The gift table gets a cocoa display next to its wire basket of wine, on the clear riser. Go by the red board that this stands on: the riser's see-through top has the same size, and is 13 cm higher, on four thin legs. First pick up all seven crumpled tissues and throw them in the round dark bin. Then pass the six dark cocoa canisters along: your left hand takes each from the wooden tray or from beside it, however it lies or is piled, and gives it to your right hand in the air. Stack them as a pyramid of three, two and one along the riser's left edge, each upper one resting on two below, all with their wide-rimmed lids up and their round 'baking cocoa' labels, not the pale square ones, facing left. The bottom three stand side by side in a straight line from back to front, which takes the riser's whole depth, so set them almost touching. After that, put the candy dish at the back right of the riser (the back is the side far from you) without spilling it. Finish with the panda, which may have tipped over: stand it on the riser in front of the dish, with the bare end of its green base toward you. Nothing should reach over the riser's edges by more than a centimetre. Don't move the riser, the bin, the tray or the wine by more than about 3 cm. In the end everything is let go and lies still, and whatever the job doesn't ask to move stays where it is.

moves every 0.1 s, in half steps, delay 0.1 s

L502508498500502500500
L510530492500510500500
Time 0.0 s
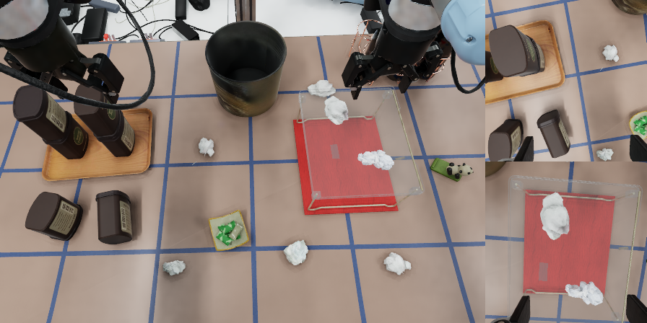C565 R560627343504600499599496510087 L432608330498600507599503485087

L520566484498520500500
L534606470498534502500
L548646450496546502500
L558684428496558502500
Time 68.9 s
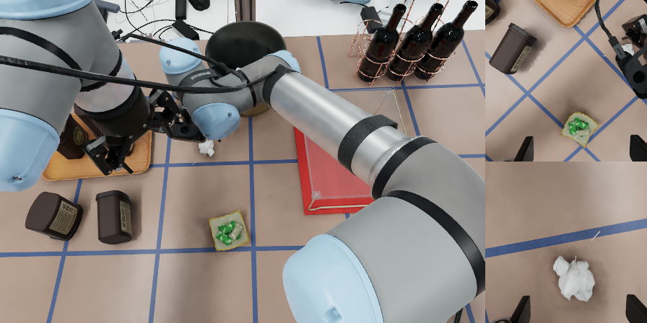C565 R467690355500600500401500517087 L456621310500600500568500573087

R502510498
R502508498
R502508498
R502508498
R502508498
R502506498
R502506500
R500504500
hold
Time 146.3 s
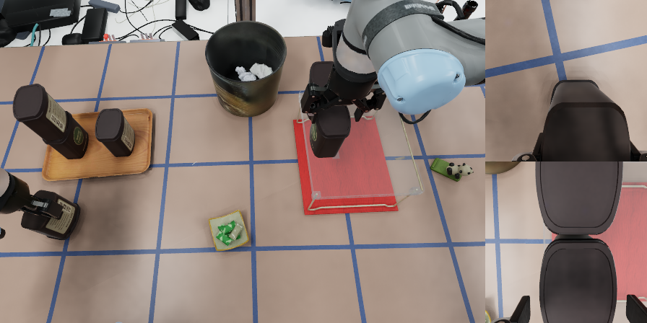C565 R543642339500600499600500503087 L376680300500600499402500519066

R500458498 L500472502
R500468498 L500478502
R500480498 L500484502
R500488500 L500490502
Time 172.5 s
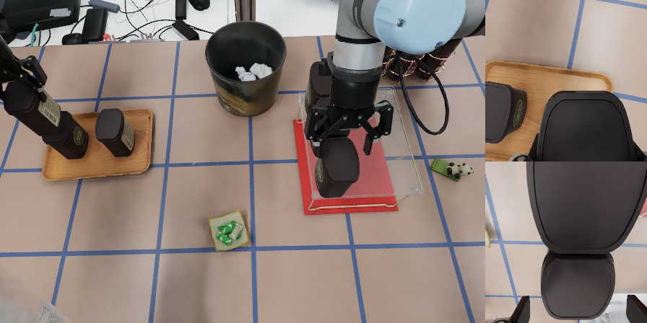C565 R543640316502587451600500504088 L370648357506596474402500479071

R502488506 L500494500
R502490506 L500494500
R502490504 L500494500
R500492504 L500496500
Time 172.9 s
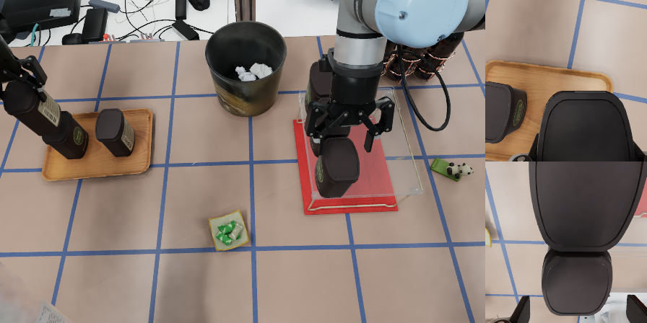C565 R544638317502587451600500504088 L370647356506596474402500479071

R500492504
R500494504
R500494504
R502494504
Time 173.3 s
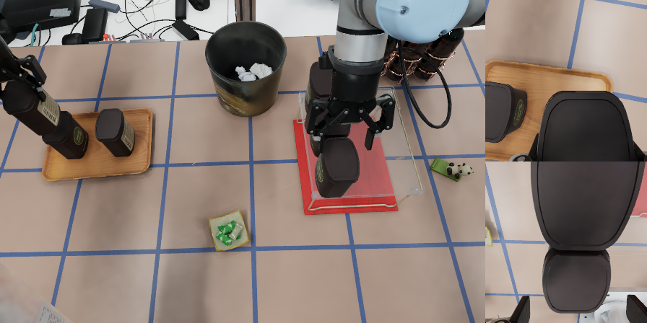C565 R543637317502587451600500504088 L370647356506597475402500479071

R502494504
R502494504
R502494504
R502492504
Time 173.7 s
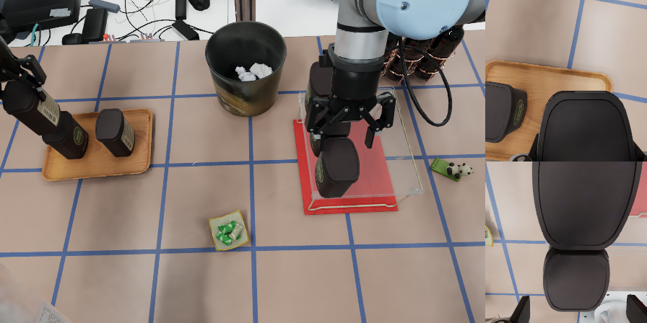C565 R543637318502587451600500504088 L370647356506597475402500479071

R500494502
R500494502
hold
hold
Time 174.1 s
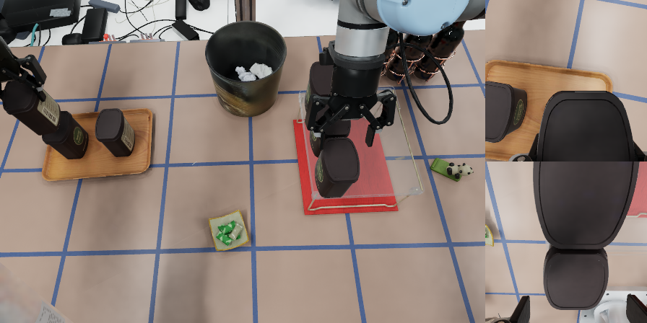C565 R543636318502587451600500504088 L370647357506597475402500479071

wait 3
L518500498500496496490
L564500492496488488490
L632498482488476474490
L710490468478460460490
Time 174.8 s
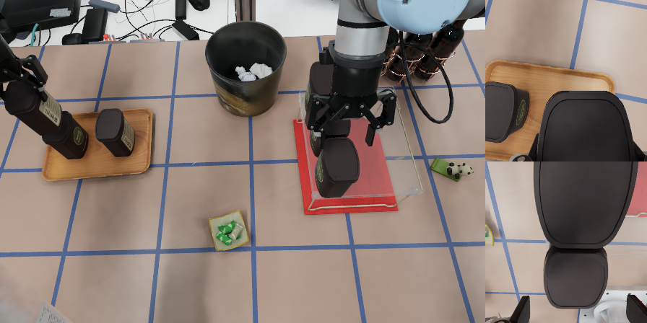C565 R543636318502587451600500504088 L374647356509596474403503476071

L780476452464444450490
L736476458468452458490
L768456446456442454490
L788434438444434454490
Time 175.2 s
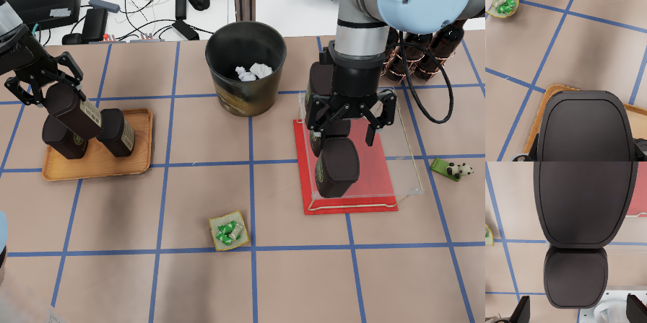C565 R543636318502587451600500504088 L403645351533588467412516456071

L732442450454446462490
L750422444442440462490
L746410444434440464490
L694426456446452472490
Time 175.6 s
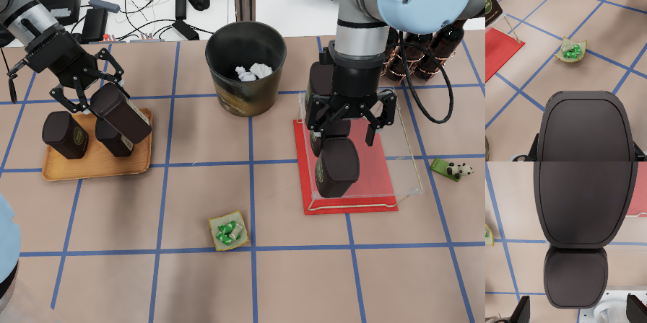C565 R543636318502587451600500504088 L434637345556573460429518432071

L688420458440452474490
L662424464444458480490
L632436472452466484490
L592452480466476490490
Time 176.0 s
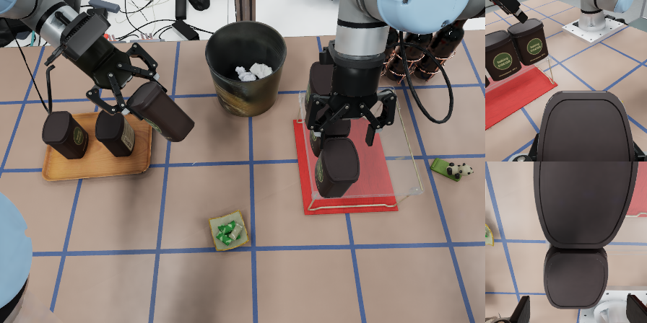C565 R543636318502587451600500504088 L456628340571556458445506416071

L556470488478486494490
L530484492488492496490
L516492496494496498490
L508496498
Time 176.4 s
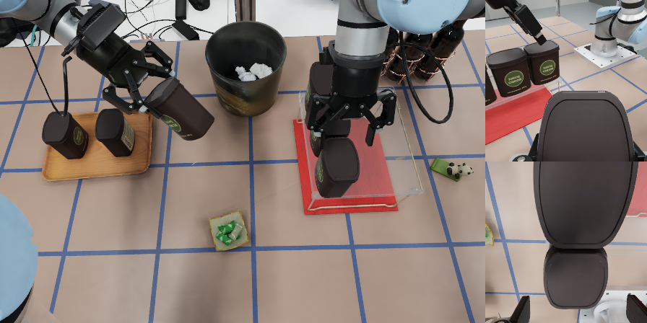C565 R543636318502587451600500504088 L462625339575550457451500413071

L506498498
L504498498
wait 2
R492502504502496502500
R470502518510488508500
R434500536524474516500
